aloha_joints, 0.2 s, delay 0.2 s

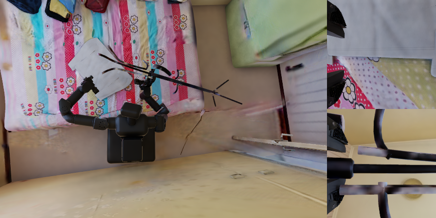R joints 164 -163 -137 -101 48 46 -81, 448 -202 400, 33 -32 89, -94 -7 33, 45. L joints -106 80 -126 -114 -38 -1 -63, 435 442 110, 31 28 -91, -66 75 1, 60. Camera -25 8 2223, 8 -15 -98, -2 -99 15
[-1.847, 1.398, -2.202, -1.985, -0.657, -0.024, -1.106, 0.72, 2.854, -2.838, -2.397, -1.754, 0.839, 0.810, -1.414, 0.55]

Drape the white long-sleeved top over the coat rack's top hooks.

[-1.765, 1.321, -2.245, -1.883, -0.673, 0.024, -0.985, 0.72, 2.853, -2.838, -2.396, -1.757, 0.842, 0.811, -1.415, 0.00]
